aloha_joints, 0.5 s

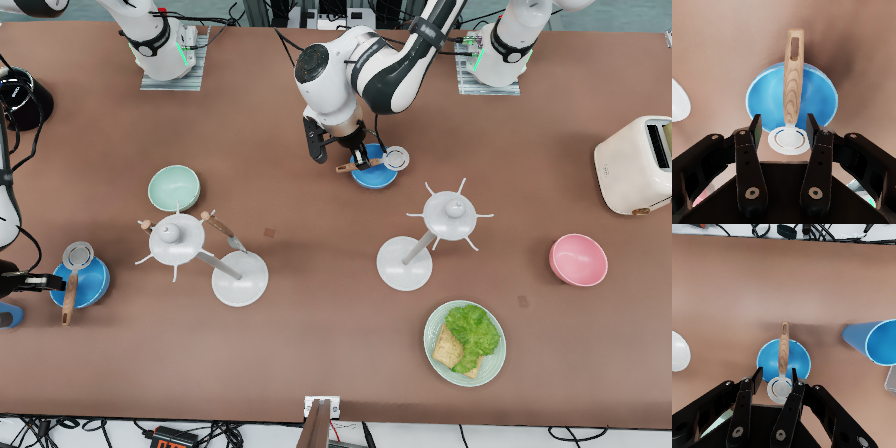R joints 2 45 -13 -73 11 114 -15, 727 -608 146, -5 3 -100, 5 -100 -3, 50. L joints -63 28 12 -104 5 115 22, 377 98 127, -3 33 -94, -98 -22 -5, 50. Camera 836 31 931, -32 0 -95, -2 100 0
[-1.108, 0.489, 0.216, -1.817, 0.092, 2.012, 0.385, 0.56, 0.027, 0.778, -0.221, -1.273, 0.197, 1.985, -0.262, 0.56]

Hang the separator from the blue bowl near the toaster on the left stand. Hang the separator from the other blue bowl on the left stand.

[-1.087, 0.535, 0.194, -1.764, 0.056, 1.984, 0.433, 0.57, 0.031, 0.851, -0.231, -1.210, 0.180, 1.964, -0.225, 0.57]
